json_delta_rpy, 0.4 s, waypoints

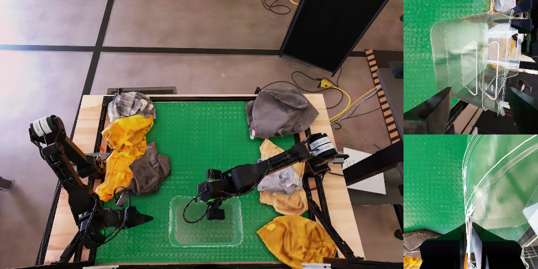R -135 2 95, -8 45 -89, -100 0 9, 2. L -209 209 133, 1 -90 -43, -2 -43 90, 49. Camera -301 32 1037, 42 -2 -91, -1 -100 1

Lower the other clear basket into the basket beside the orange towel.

{"right": {"position": {"x": 0.4, "y": -0.6, "z": -4.5}, "rotation": {"roll": -0.6, "pitch": -0.5, "yaw": 0.0}, "grip": 0.18}, "left": {"position": {"x": 0.2, "y": 0.0, "z": 1.7}, "rotation": {"roll": -0.2, "pitch": 0.4, "yaw": 0.0}, "grip": 0.62}}
